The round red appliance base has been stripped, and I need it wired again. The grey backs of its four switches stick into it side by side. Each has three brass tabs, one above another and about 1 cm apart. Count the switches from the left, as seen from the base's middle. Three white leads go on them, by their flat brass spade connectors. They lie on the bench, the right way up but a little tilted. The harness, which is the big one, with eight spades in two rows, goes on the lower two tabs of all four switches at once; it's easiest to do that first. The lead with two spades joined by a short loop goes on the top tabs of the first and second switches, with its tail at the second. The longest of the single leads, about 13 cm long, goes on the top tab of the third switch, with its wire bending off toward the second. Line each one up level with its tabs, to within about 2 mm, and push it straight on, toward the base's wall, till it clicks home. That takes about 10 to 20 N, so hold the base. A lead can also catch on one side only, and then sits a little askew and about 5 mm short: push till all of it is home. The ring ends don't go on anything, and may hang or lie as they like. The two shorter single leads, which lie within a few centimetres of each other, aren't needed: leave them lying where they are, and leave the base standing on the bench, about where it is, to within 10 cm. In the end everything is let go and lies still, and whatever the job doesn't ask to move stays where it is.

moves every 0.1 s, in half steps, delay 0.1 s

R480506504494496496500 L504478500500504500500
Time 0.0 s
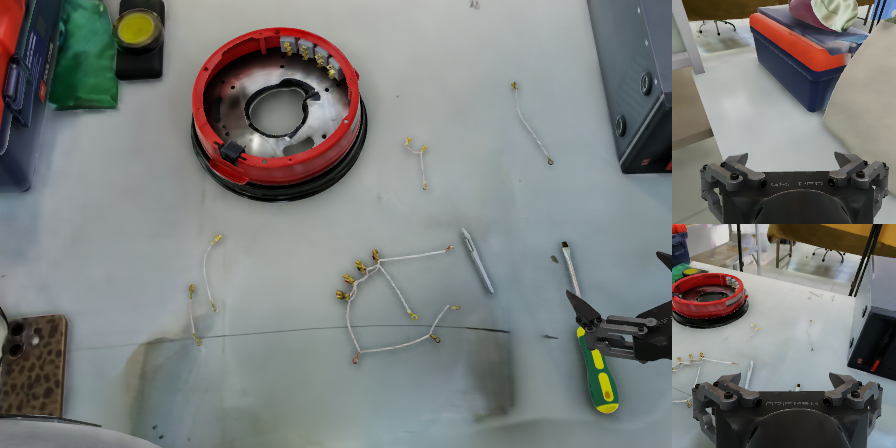C565 R566685327470558575592498539102e543655196 L308686327541558570587497451102e334637205

R462514507487490491500 L510454499500508502500
R445516510485486487500 L512434503500510502494e473448494
R441518511483486487500 L516428501500512502494e469436494
R438518509483484487500e551468508 L512434499498512504495
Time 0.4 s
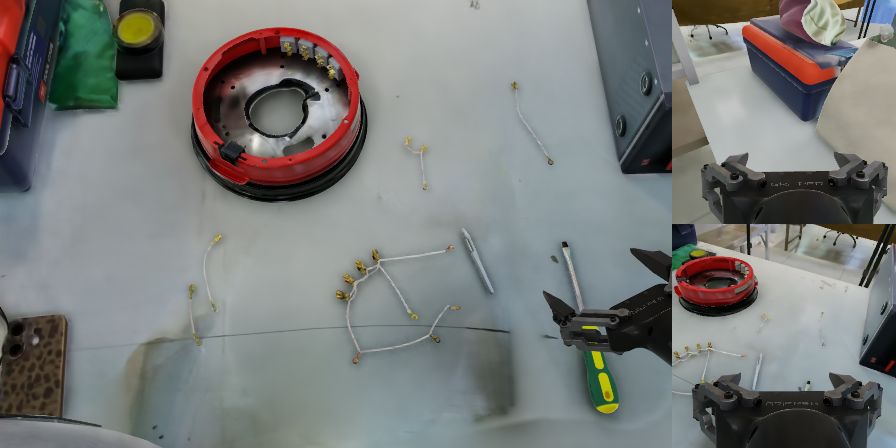C565 R558688329469567567589496545102e547653197 L310675327545558568584498446098e331631205

R442516508483484487495e557466512 L516432499498512502493
R442518506483486487495 L516428501500512502494e476446502
R442518508483486487500 L516426501500512502500e474436502
R458510507489488493500 L508456499498508502500
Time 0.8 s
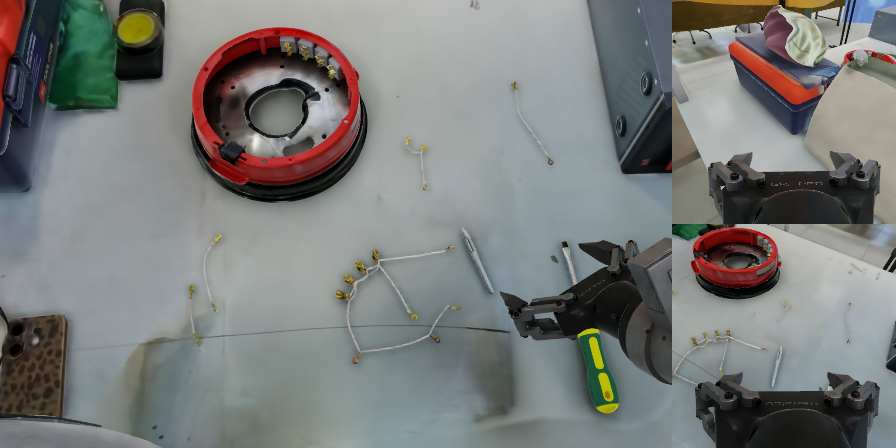C565 R547691331470577556585494553098e561643201 L313661327549559564580499440091e327622205

R460512503487488491500 L516456501498510502494
R456520503483488487500 L524444500498512502495e484452505
R441532494479482484500e639302610 L529430506500514504500e481440508
R459524491485486489500 L518460503500508502500
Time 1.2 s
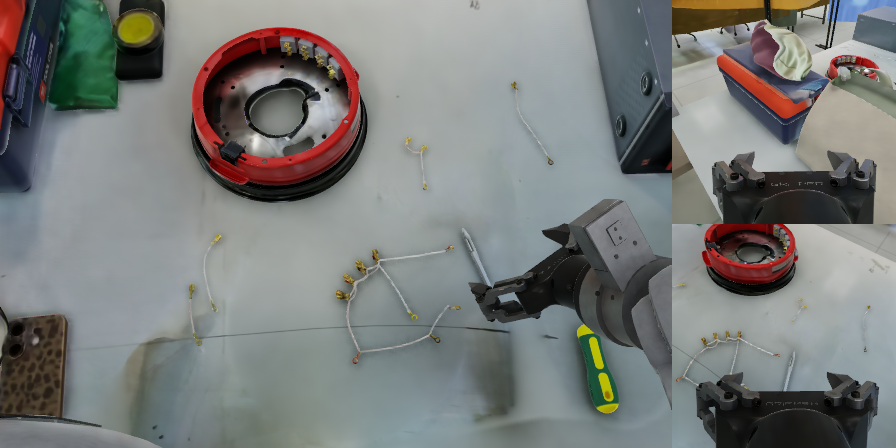C565 R537694333471584546580494560098e582616214 L317649327554560560575500433087e323613206

R462520495485488489495 L528464504500510502493
R456518505485488489495 L542456505498514502493e489458509
R440520505483482487500 L553444510498518502495e485448513
R462516499487488491500e521446595 L535468505498510502500
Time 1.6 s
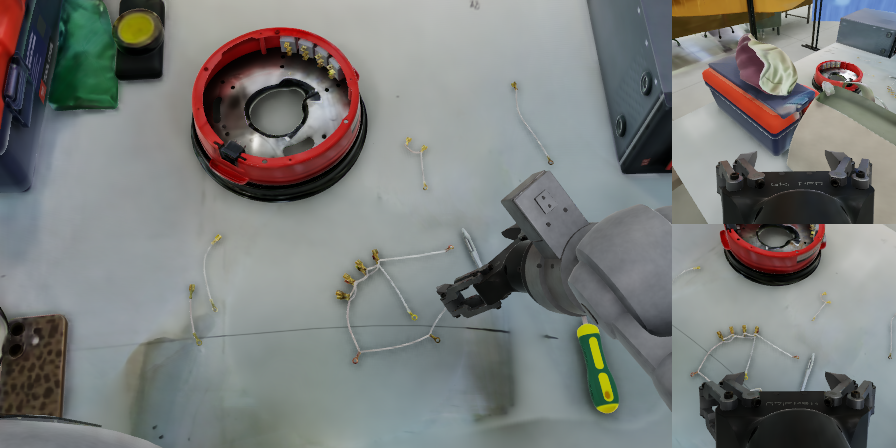C565 R530697334475589537575494566093e592600232 L325640329558561554568500427081e321606208

R456522499492486497500e512482575 L541478507500510502494
R468518498496490500500 L531488506500506502494e498476502
R490508501 L518494505500504500495e498476500
hold
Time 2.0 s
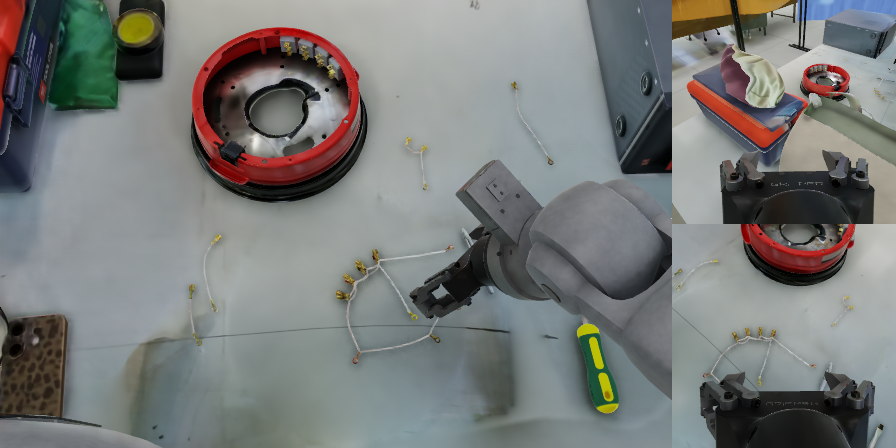C565 R525699334473590533571496570093e594596241 L329638329560561552566500425075e320603209

hold
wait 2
R478516504498494500500 L529494506500506502495
R478516504 L529494506500506502495
R486508499 L518496503
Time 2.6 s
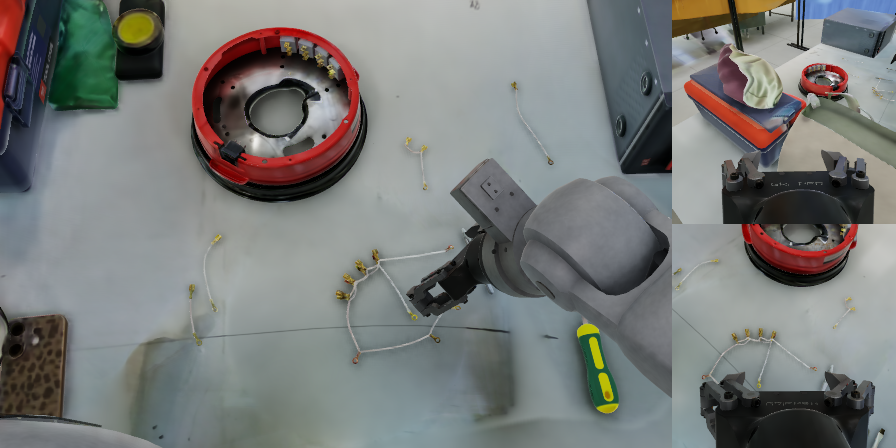C565 R523701334472591532569496572093e594597244 L333637330561561551564501423071e320602209

hold
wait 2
R476516502498496500500 L529496506500504500500
R476516504496494500500 L529496506
R486508501494496496500 L518496503
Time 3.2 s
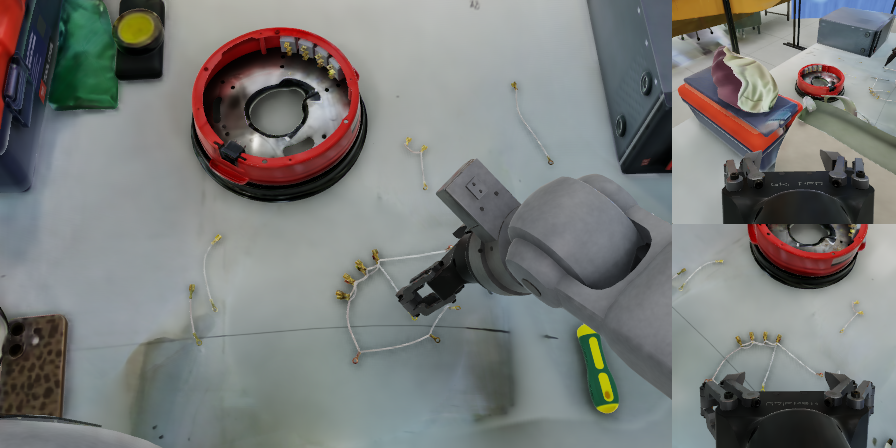C565 R519703335471591530568497574093e594598248 L336637331561562550563501422071e320602210

R504496502493502490500
R478508504485498483500e469364669 L531492508500506500500
R476508502485498481500e464352681 L533492508500506500500
R483514507477492468500e430320738 L551490510500512502500
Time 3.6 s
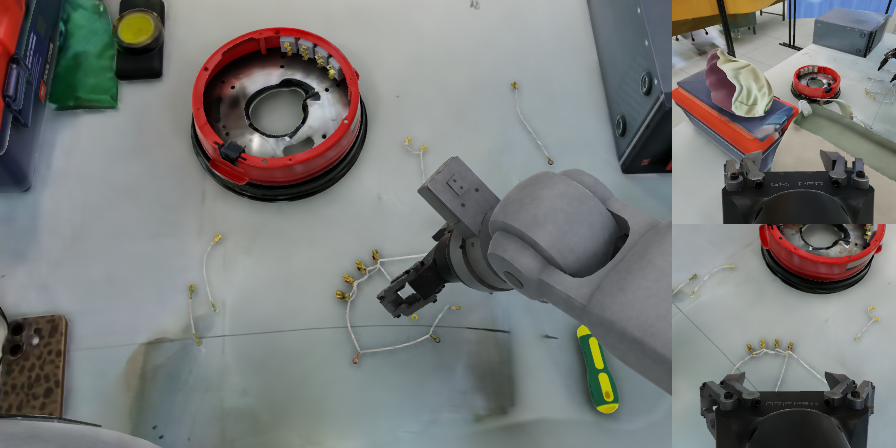C565 R509704335466590526566503575093e591592262 L340636331563562548560500420071e319601211

R515520513475494456500e398312744 L555488512498512502500
R542516521483496455500e396336692 L549490510500510502500
R530518526494494472495e416410615 L539496509500506500495
R492526507495496492495 L539498509500506500495
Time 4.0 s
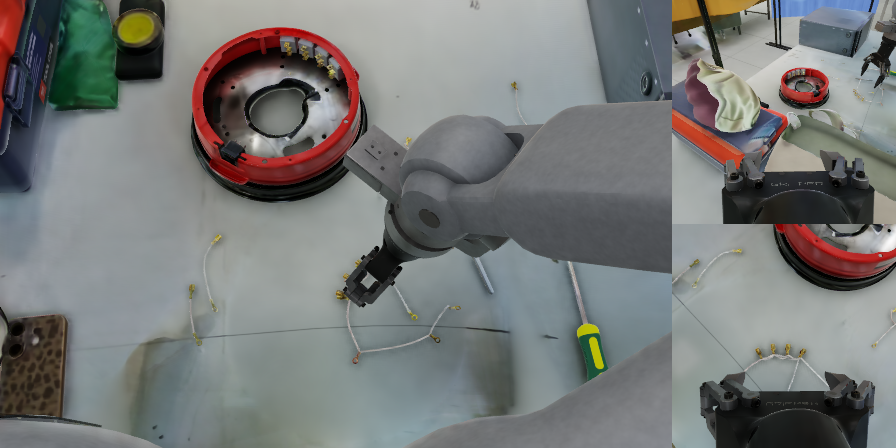C565 R509708337484598514563499577092e579573293 L348635334564563544556501417069e318601214

R484528503 L541500507500508500500
R482522503e454482552 L533500506500506500500
R484518503498498498500e446472552 L525500506
R494514502 L520498504500504500500
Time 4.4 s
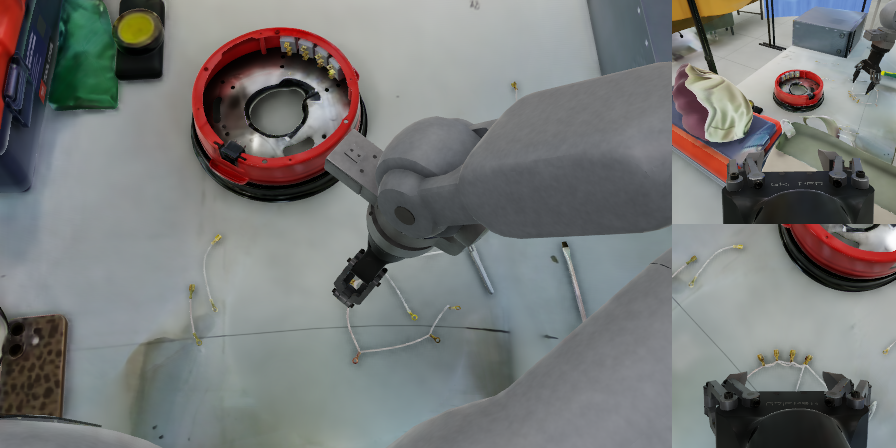C565 R505713337486598511562500578089e570570304 L355635335566563542553501415066e317601216

R494512504 L518498503
R492510503e466484529 L516498503
R492508503e458478531 L514498503500504500500
R496508504498498498500 L514498503
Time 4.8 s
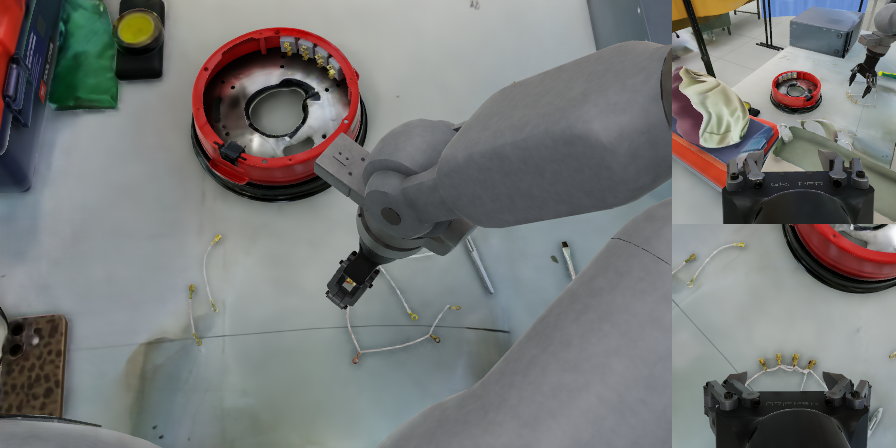C565 R504715337486598511562500578089e565568309 L357635335566563540552500415066e316601217

R496510502 L514498503
R496506502 L510500501
Re483492511 L506498502
Re485490509
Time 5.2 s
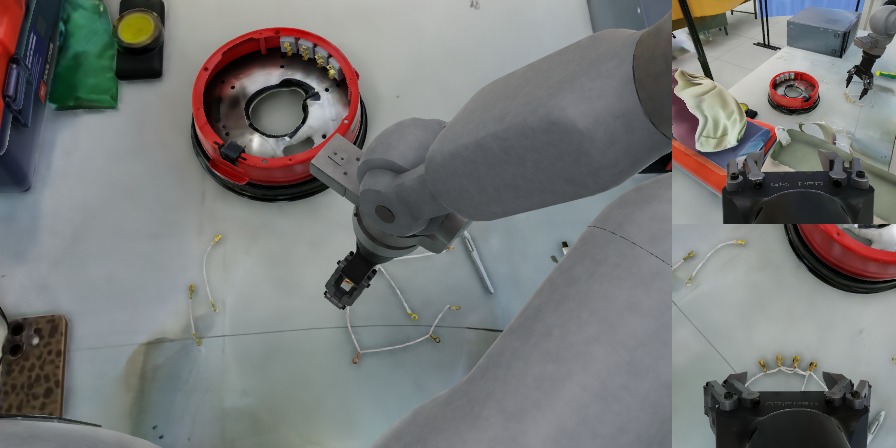C565 R503716337486599510562500578089e561567312 L359635336566563540551500414066e316601218

hold
hold
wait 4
R502512506
R505520508
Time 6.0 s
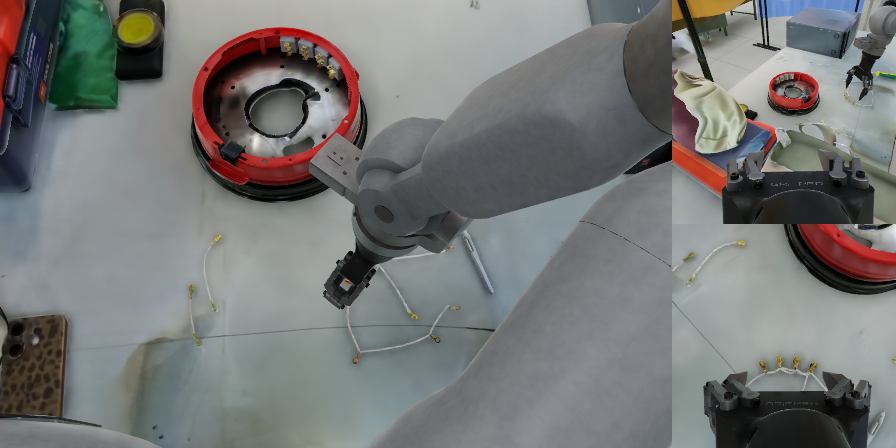C565 R504717338486598510562500578089e560567313 L359634336567563540551501414066e316601218

R504522506500502498500
R502518502
R500516500
R500516500
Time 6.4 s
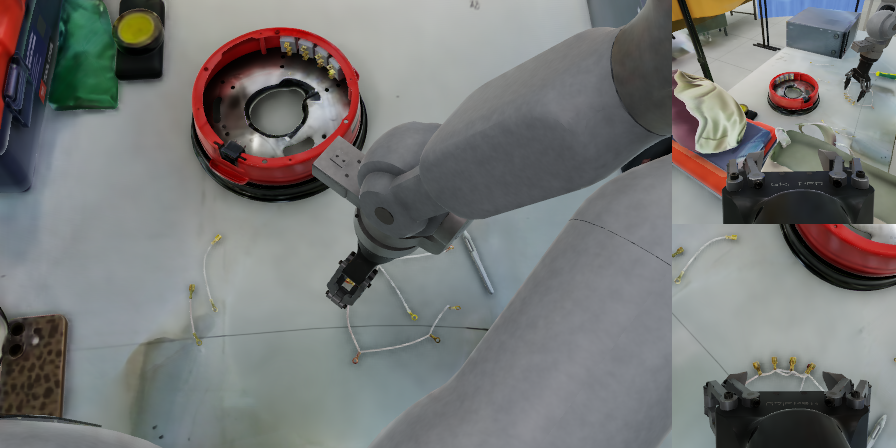C565 R504720339487599510563500578089e559569314 L359634336567563540551501414066e316601218

R498514500e487504513
R498510500e487500511
R502510498
R502512498
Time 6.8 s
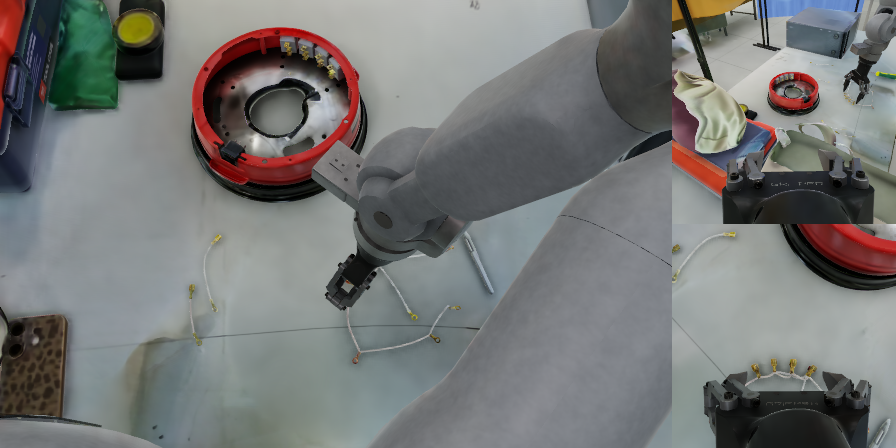C565 R504722339487599511563500578089e557570316 L359634336567563540551501414066e316601218

R500510498
R500506500500500500460
R500502500500500500460
R500502500500500500460
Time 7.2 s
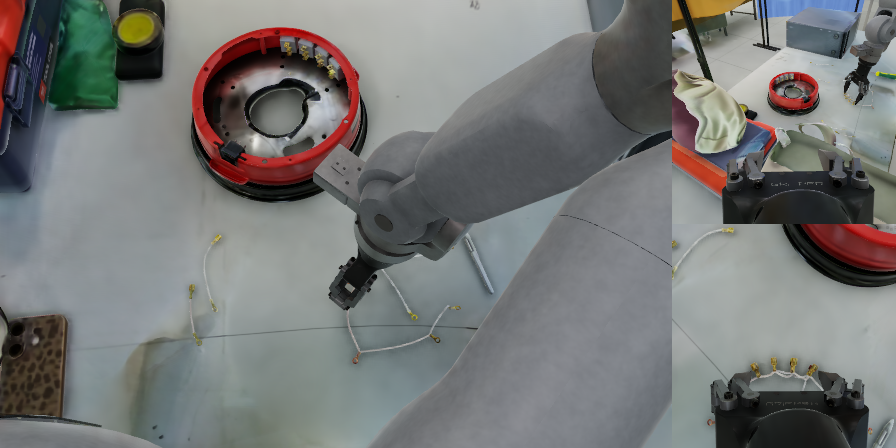C565 R504723339487599510563500578072e557571317 L359634336567563540551501414066e316601218

R500502500500500500460
R500502500500500500460
R500502498500500500460
hold
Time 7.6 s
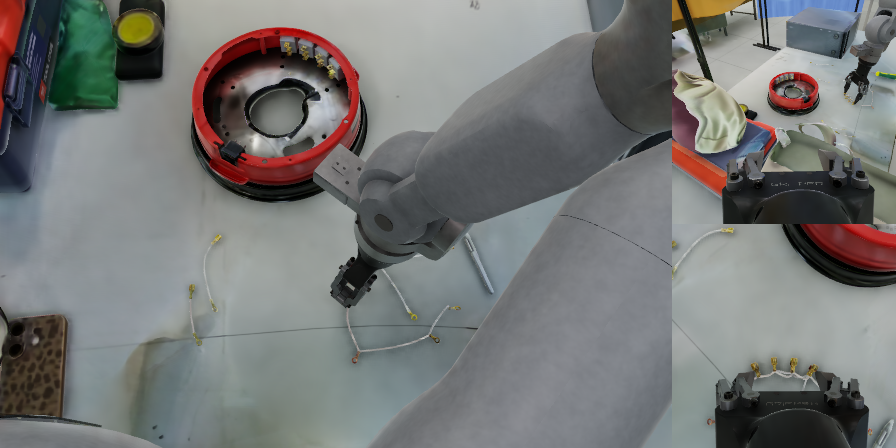C565 R504723339487599510563500578072e558569315 L359634336567563540551501414066e316601219

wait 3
R500476500500506500490 L521500506500504502500
R500450500502512500490 L541500513500508502500
R498434502504520502490 L562500519500512502493
R496432498504526502490 L568500521500512502493
R496438498502524502490 L566500519500512502495
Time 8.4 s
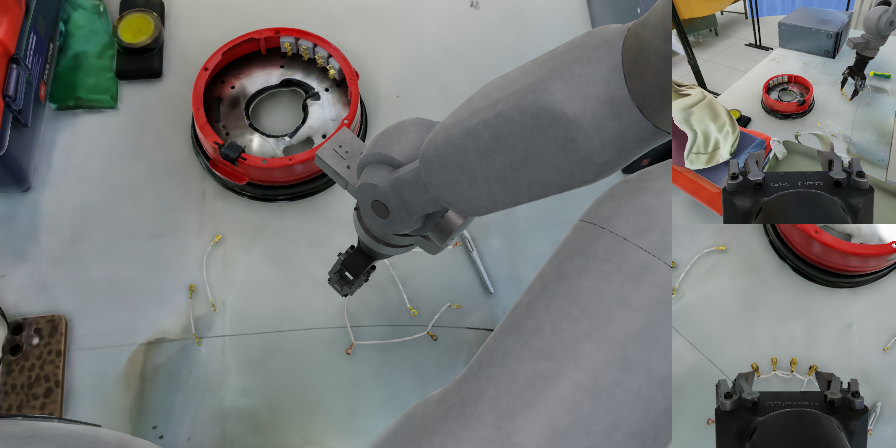C565 R505711339489598514575499566072e561563310 L371634340569564534544501410061e313600226

R492444503502522502490 L563500517500512502494
R495448508504524500490 L568502521500512502495
R493448511504524500490e496464478 L572502521500512502500
R494468504502512502490e491470489 L545500511500508500500
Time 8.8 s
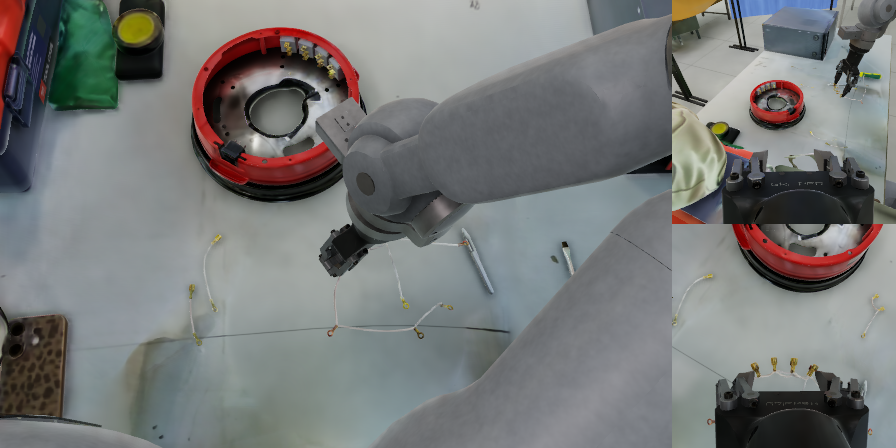C565 R504702340491598517584498554072e563558305 L383634344570565529538501407056e311599235

R493476517502512500490 L543500513500508500495
R494478521502522500490 L556502520500508502495
R489470535506524500490 L572504523500512502500
R494480523504514500490 L543504511500508502500
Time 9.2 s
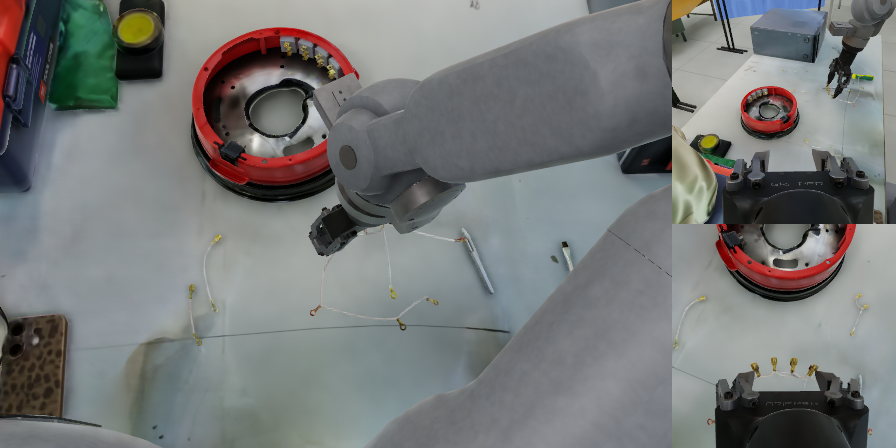C565 R503697345494598520591497541072e560555305 L395635347572565524531501405051e310598246

R490488531502514500490 L541508513500508502500
R487492541502522500490 L554512520500510502500
R484492555504524500490 L570516521500514502500
R488496533502512500490 L539512513500506500500
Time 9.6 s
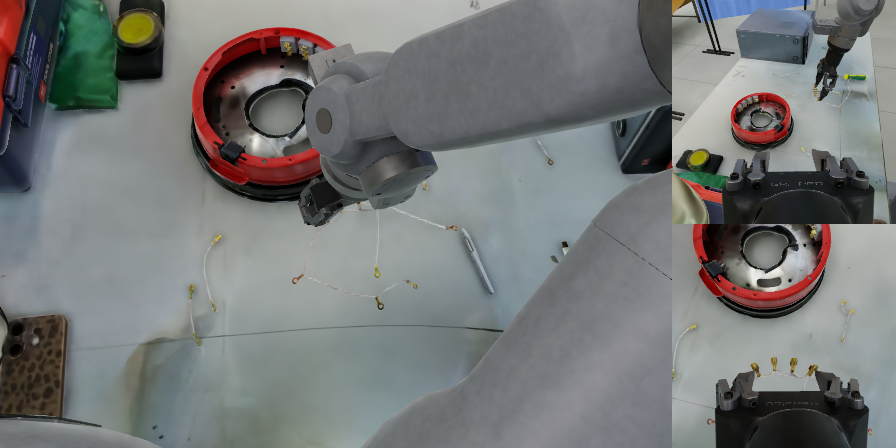C565 R501695352497597522596497528072e557554308 L406636351573566519524502403051e310597257

R489498537504514500490 L537516513498506500493
R486502547502522500490 L550524518498510502493
R480502560504524500490e490532529 L566530521500514502495
R489500541504514500490e509534515 L537520513500508502500
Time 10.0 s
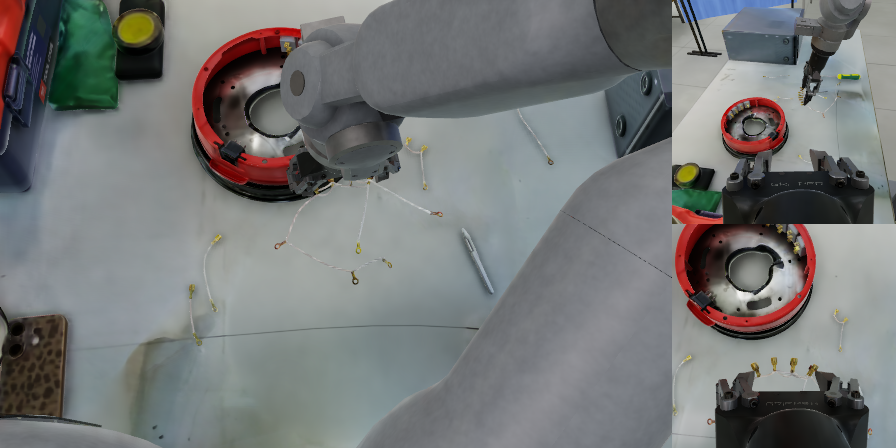C565 R498695361501597524599495515072e554557312 L416640354573567514517501402045e312596268

R487502535502514502490 L535524511498506502500
R486502547502522502490 L546532519500508502500e514482555
R481500562504526500490e492542529 L560542520500512502500e521478569
R487500539502514500490e513548515 L531524514500506502500
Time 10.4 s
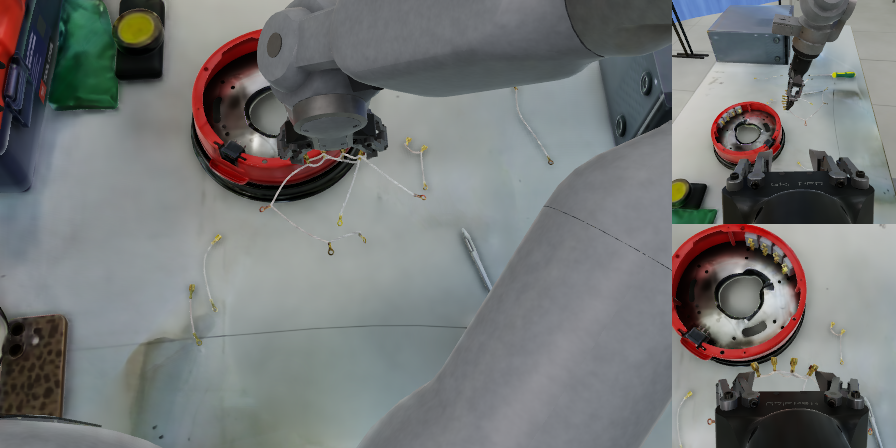C565 R496696370504597526600495501072e552563316 L425647357573568509511501401045e315594279

R485502535500514504490 L529526514500506500500
R486502547502522502490 L542536521500510500500
R483500562504526500490e488552527 L554552518498512502500
R487502537502514500490e509558515 L527532514500506502500
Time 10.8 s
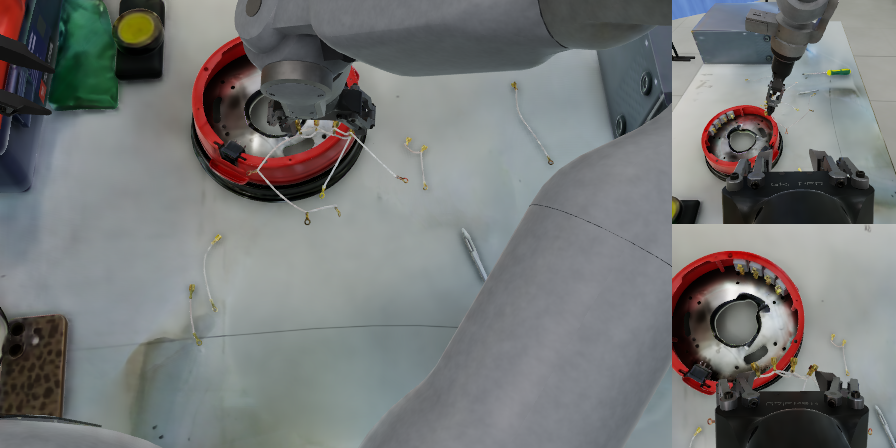C565 R493696379508596526599496487072e552571320 L433653360573568504504501400045e319592289

R487504535502516502490 L527532514500506502500e521488539
R486502547502522502490 L540540519500508502500e532486554
R478500560504526502490e492576523 L552550520498512502500
R485504537502516502490e503566512 L527530516500506500500
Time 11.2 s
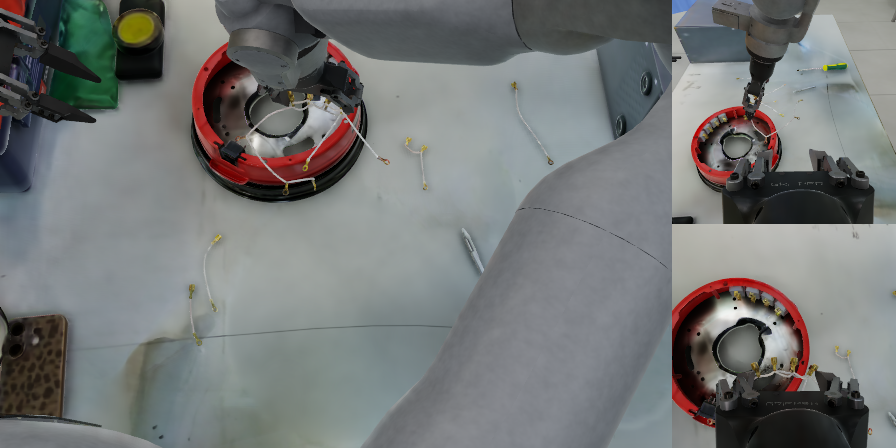C565 R491696388511596527596496473072e550581324 L442660362573569499497501400045e325592299

R482506533500516502490 L527534516500506502495
R483502545500522502490 L540542519500508502495
R481500562504526500490e466550523 L554552518500512502500
R489502537502516500490e485548511 L527532514e533490536
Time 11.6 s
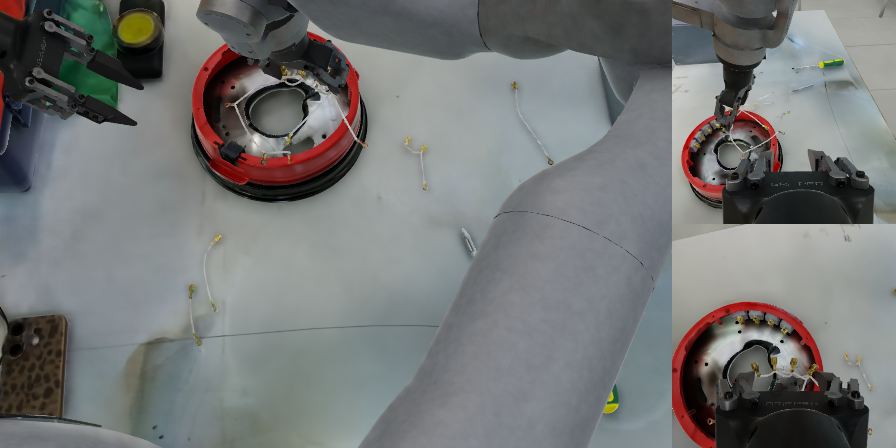C565 R489696396515595526592496461072e547590327 L449667365572569494491501400041e331592308

R485504535502516502490 L527532516500504500500e535486537
R486502547502522502490 L538538523500508502500
R482500554502524502490e455542519 L548546518498510502500
R489500537502516500490e475544510 L527532516500506502500
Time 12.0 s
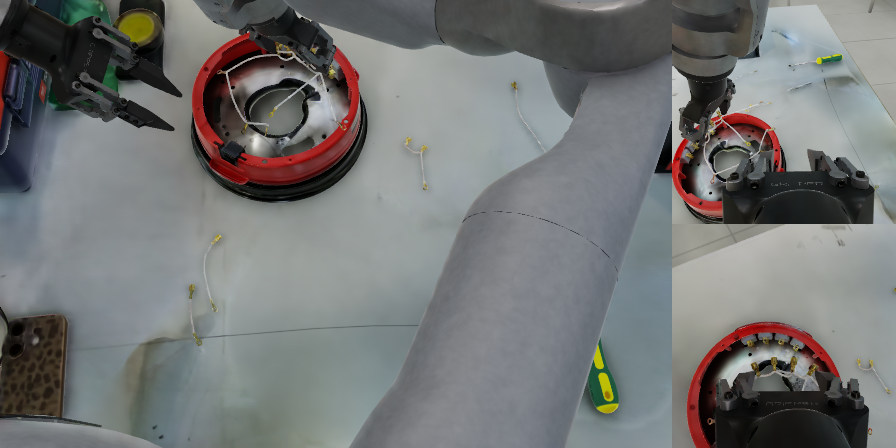C565 R486696404518595526586498449072e541596330 L457674368571570490486500401041e340592316

R493504515500506502490 L519528515500504502500
R496502502 L523526512500506500500e536492527
L525526508e538490527
L513522513500502502500
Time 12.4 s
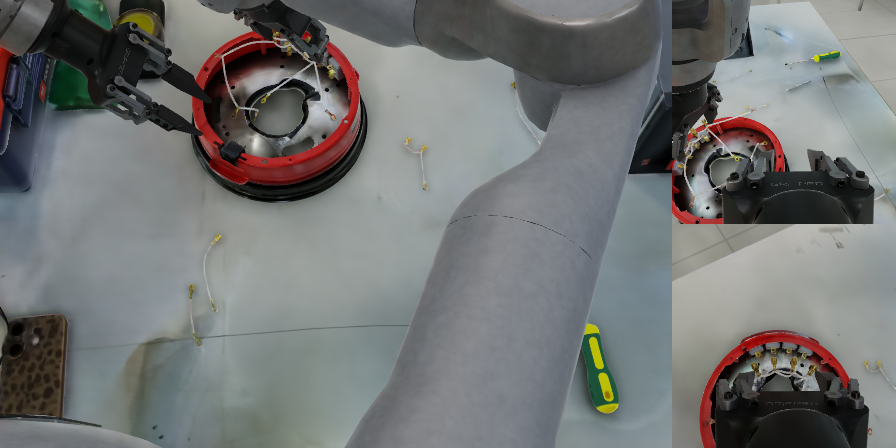C565 R485697406518595525585498447072e539601331 L462679369570570487482500402041e347593322

Re504516498 L511514511500502502500
Re504516498 L512512505
R500502496 L508512503500502500500
L508512503e519490511
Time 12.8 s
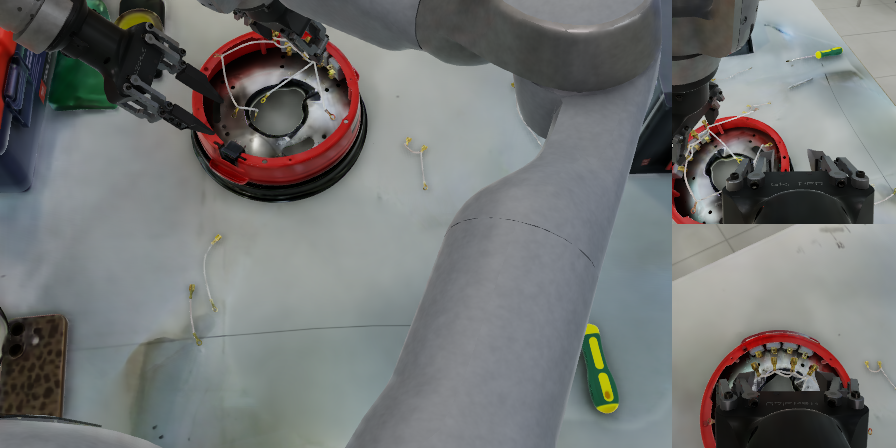C565 R485697406518595525585498447072e539602331 L464681371570570486480500402041e351592325

L506512504500502500500e521486510
L506510506
L507506508500502500500
L504504504
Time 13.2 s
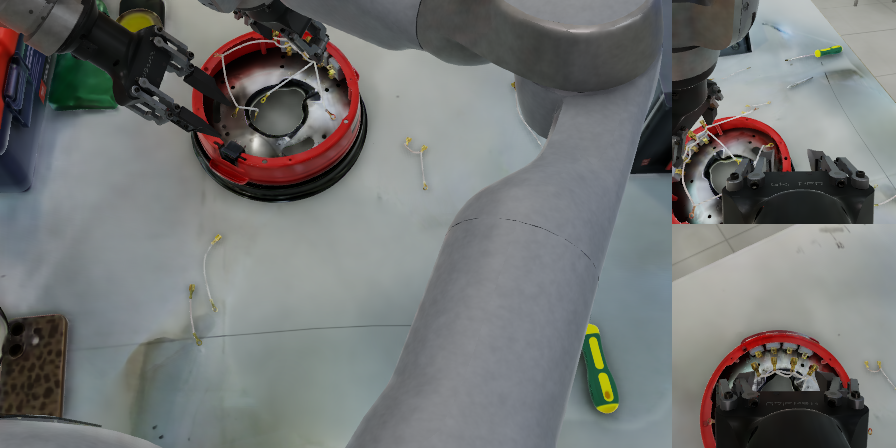C565 R485697406518595525585498447072e540602331 L466683372569570485479500402041e354591326

L502504500
Le504492502
Le504492502
hold
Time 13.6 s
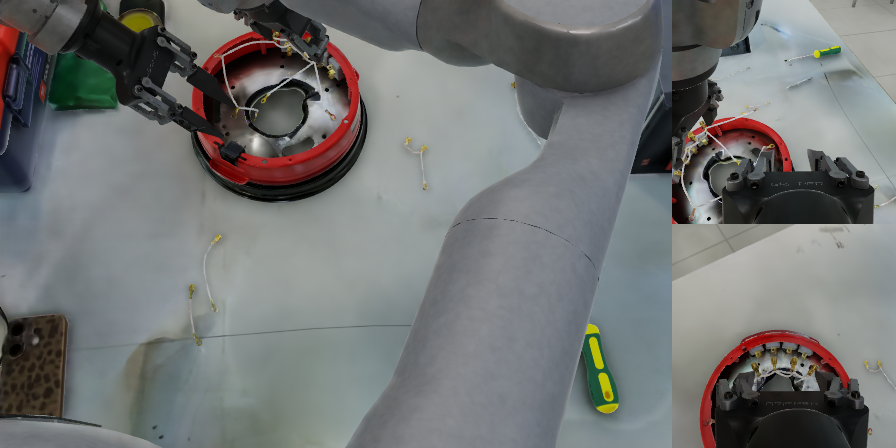C565 R485697406518595525585498447072e540602331 L466683371569570484479499402041e355590327

hold
hold
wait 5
R502518506 L512520499
R503534510 L524542498
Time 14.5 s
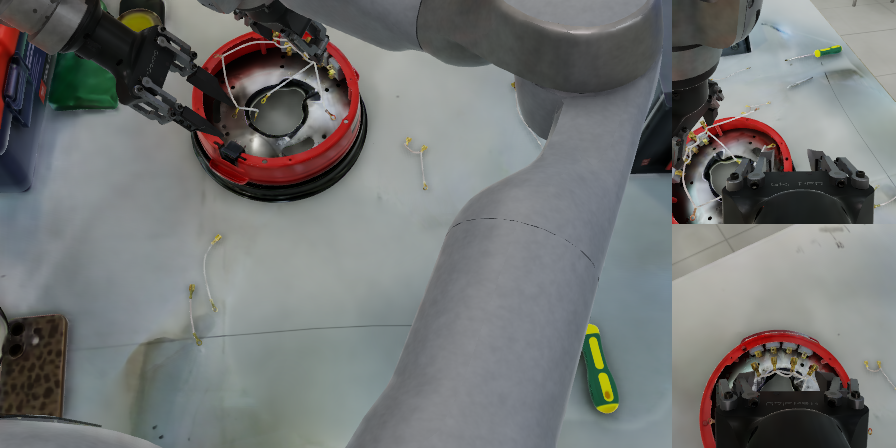C565 R485698406518595526585499447072e539603331 L467684372570570485479500402041e356592328

R503544508 L532562494
R500542504500498500490 L532566498500498502500
R500538502 L530562500e542514519
R500524500 L516536499e531496514
